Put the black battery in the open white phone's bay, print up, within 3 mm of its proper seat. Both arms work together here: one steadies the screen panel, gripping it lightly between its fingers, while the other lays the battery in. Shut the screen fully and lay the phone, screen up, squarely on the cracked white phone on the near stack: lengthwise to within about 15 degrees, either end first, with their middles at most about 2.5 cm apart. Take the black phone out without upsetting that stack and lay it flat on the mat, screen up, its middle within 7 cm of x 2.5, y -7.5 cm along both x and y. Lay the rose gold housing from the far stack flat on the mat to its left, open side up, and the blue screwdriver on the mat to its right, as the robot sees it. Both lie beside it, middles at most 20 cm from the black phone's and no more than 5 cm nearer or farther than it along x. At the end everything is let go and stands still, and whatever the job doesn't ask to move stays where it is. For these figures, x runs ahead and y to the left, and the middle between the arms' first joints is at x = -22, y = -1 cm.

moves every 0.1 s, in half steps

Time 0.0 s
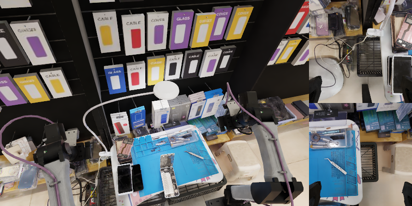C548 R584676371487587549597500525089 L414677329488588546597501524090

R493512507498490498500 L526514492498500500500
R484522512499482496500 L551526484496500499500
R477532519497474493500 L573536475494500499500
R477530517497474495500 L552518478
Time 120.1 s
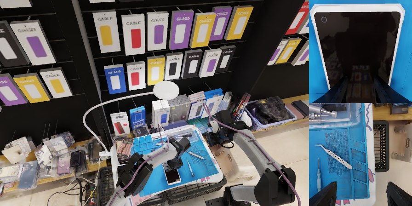C548 R576711367491594532597501524054 L521745341497600502597502526026

L495514493497502504488
L495514493497502504488
L495514495497502504489
L495514495497502504491
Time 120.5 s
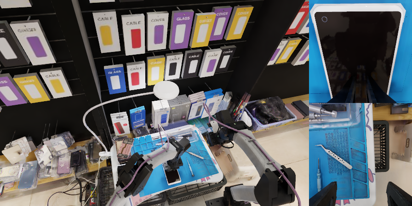C548 R576711367491594532597501524054 L521745341497600502597502526009

L495514495497502504493
L497514495497502504495
L497514495
L495514495
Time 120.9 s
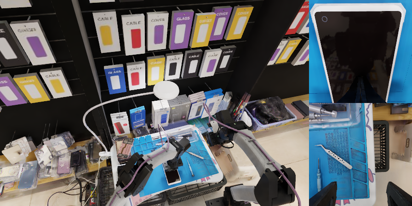C548 R576711367491594532597501524054 L521745341497600501597502526000

L497514495
L497514495
L497514495
L497514495
L497514495
L497514495
L497514495
L497514495
L497514495
L497514495
L497514495
L497514495
L497514495
L497514495
L497514495
L497496493
L497478493
L497480493497502504540
L497480493497500504540
L500480498500500500540
L508482503503500496540
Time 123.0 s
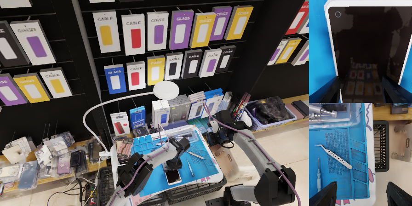C548 R576711367491594532597501524054 L519745339494600499596507526056

L511482506503502496540
L513484508505502495524
L513484508505500495508
L509484507505500495500
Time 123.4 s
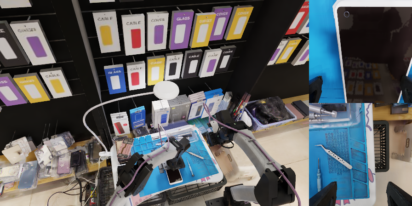C548 R576711367491594532597501524054 L519745339494600499596506526088

L507484507
L505484505
L503486505
L504486503
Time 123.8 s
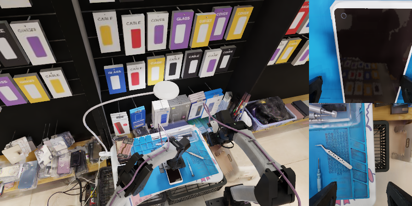C548 R576711367491594532597501524054 L520744340495600499596505526088

L502488502
L502488502
L502488502
L502488502
L502488502
L502488500
L502490500
L502492500
hold
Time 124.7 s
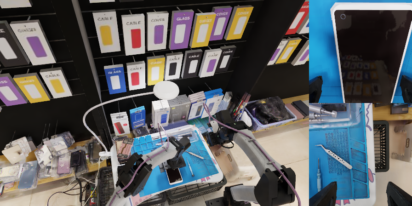C548 R576711367491594532597501524054 L520743340496600500596504526088

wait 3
L504502499
L510504500500502502500
L514506500
L512512498
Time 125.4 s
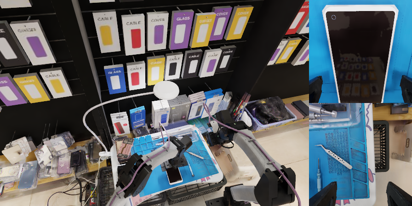C548 R576711367491594532597501524054 L523740341499600503597500525088

L503524494495502505500
L493534491493500509500
L489544492491500509500
L489548492491500509500
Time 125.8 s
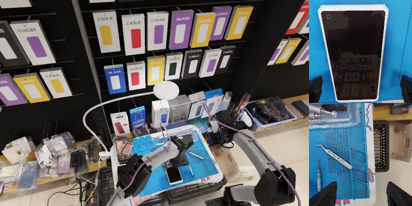C548 R576711367491594532597501524054 L524739341500600504597499525088

L489552492493500509500
L489558494493500509500
L489560494493500509500
L487566492491500509500
L485564490490500511500
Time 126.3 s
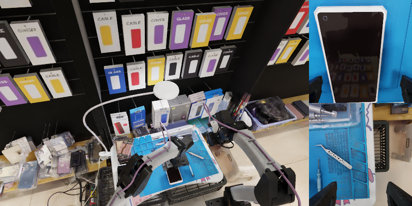C548 R576711367491594532597501524054 L525740342500600504597499525088

L485560490490500511500
L485554492493500509500
L485552492493500509500
L485550490493500509500
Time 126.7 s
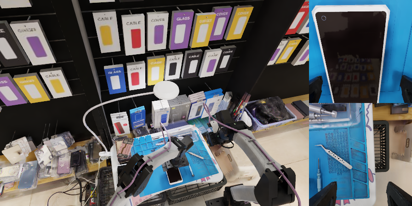C548 R576711367491594532597501524054 L524742341500600504597499525088

L485548490493500509500
L487542492493500509500
L491530494495500505500
L496512497
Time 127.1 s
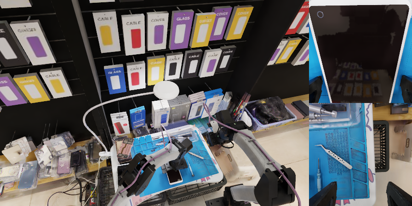C548 R576711367491594532597501524054 L523747340496600500597504525088

hold
hold
L498500500500500500494
L498500500500500500494
L498500500500500500488
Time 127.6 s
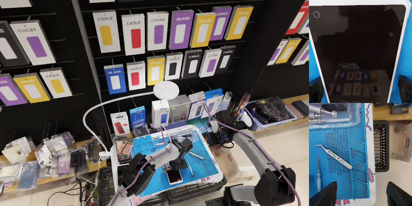C548 R576711367491594532597501524054 L524747340497600500597502525081

L494500497500500502488
L492500497499500504488
L494498497499500504488
L492498497499500504494
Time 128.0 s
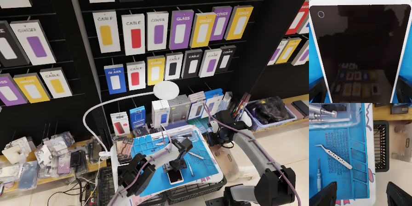C548 R576711367491594532597501524054 L524747340498600500597502525076

L492498499499500504494
L492498499499500504494
L494500499499500504504
L494500497
L494498499
L494500499
L494498499
L494500499
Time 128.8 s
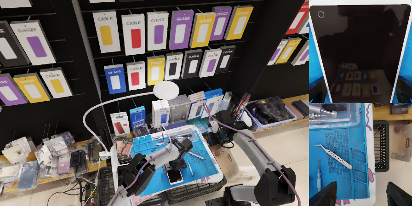C548 R576711367491594532597501524054 L523747340497600500597503525076

hold
hold
hold
hold
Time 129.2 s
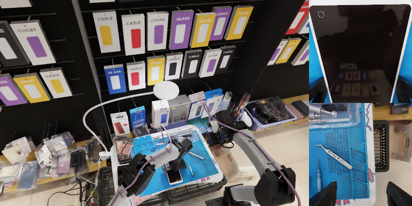C548 R576711367491594532597501524054 L523747340495600500597504525076

hold
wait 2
L500458498
L497416495
L486378488
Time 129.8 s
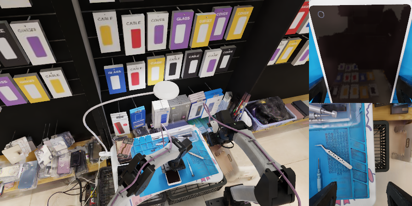C548 R576711367491594532597501524054 L520744338491600497596510524076

L482350487506500491500
L457338479508500487500
L439334474511500483500
L425364476509500483500
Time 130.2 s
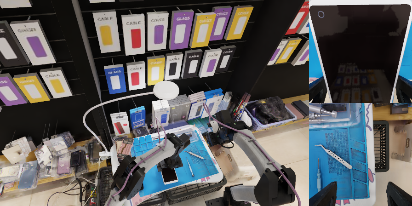C548 R576711367491594532597501524054 L512726334491600497596510525076

L420400479506500487500
L434432483506502489500
L437448486506504489500
L437452486508506487500
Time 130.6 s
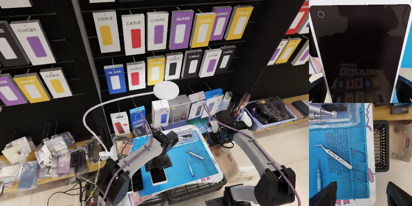C548 R576711367491594532597501524054 L498718329489599495596512526076

L444452493511504483500
L442456495513506484500
L441464499513506484500
L451472500513506484500
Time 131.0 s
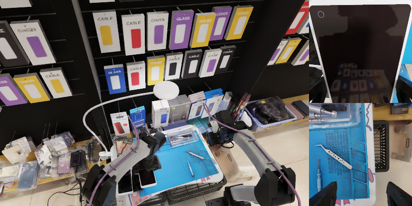C548 R576711367491594532597501524054 L485715326489599493596512525076

L450480506515508484500
L448488508515510482500
L456490511515510484500
L453496515517510484500
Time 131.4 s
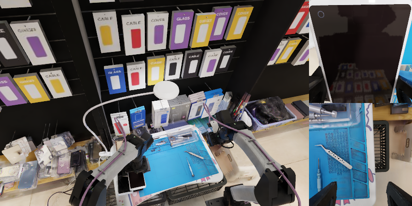C548 R576711367491594532597501524054 L473716323489599492596512524076

L452504519519512483500
L456506519519512485500
L455512525519512485500
L460518532521514485500
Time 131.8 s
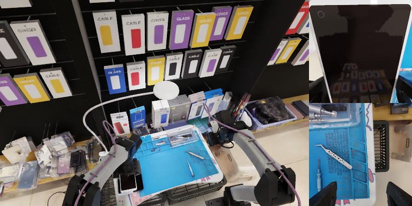C548 R576711367491594532597501524054 L464720322490599491597512522076

L471516532521510485500
L485520530521510485500
L499522532523510485500
L503518531523508485500
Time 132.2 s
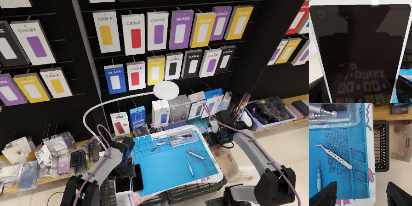C548 R576711367491594532597501524054 L456727321491599490598511519076

L509516532522506487500
L514512537522504487500
L519510535522502487500
L517510535522502487500
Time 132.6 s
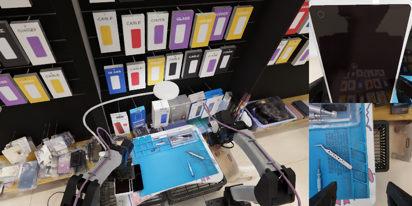C548 R576711367491594532597501524054 L456731321492599492598510518076

L517510533520502489500
L517508533518502489500
L517502533518502489500
L517506531516502488500
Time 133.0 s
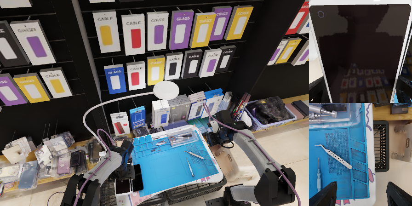C548 R576711367491594532597501524054 L456733322492600494598509517076

L516510527516500490500
L516508527514500490500
L516504527514500490500
L514502525512500490500
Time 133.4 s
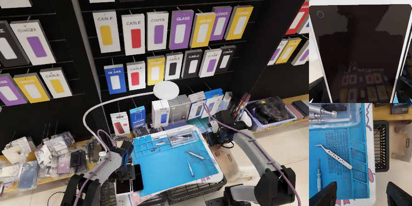C548 R576711367491594532597501524054 L456734322493600495598508517076

L515500523512500490500
L513500522511500492500
L513500522511500492500
L513498520509500491500
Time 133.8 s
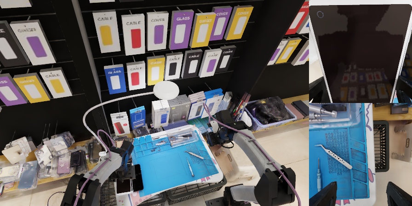C548 R576711367491594532597501524054 L456735323494600497598507518076

L512498516507500491500
L510498514507500493500
L505496509505500497500
L503496507
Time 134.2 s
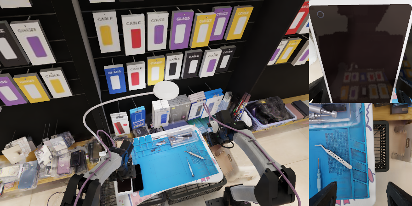C548 R576711367491594532597501524054 L457735324496600498598504518076

L501496504
L502496502
L500496502
L500496502
L500496502
L502496500
L502496502
L502496502
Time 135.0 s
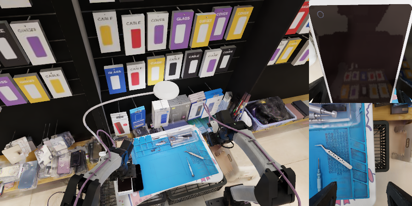C548 R576711367491594532597501524054 L458735325497600500598503518076

hold
hold
L500498498500500500514
L500498500500500500513
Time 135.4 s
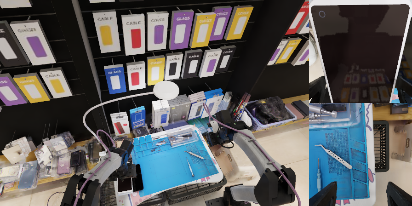C548 R576711367491594532597501524054 L458735325497600500598503518084

L500498500500500500509
hold
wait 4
L500476498
L500450498
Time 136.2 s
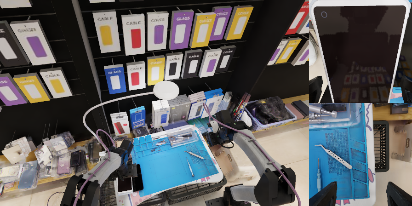C548 R576711367491594532597501524054 L458733325497600500598503518088

L523440506500506500494
L545442509498510500494
L564462508496512501488
L564482506493510503488
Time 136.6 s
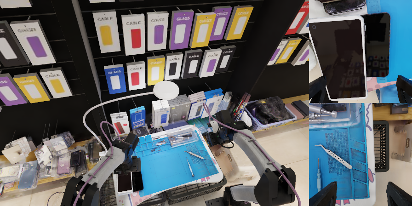C548 R576711367491594532597501524054 L466723330499600504599501511076

L554502503489508504488
L529508496491502505488
L524506500493502503488
L522504501493502503488
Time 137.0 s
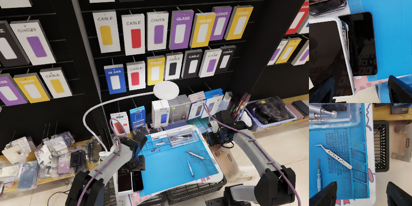C548 R576711367491594532597501524054 L472723331498600502600502507058

L525504506495502503488
L524506504496502501488
L518506501495502503488
L516506501495500503488
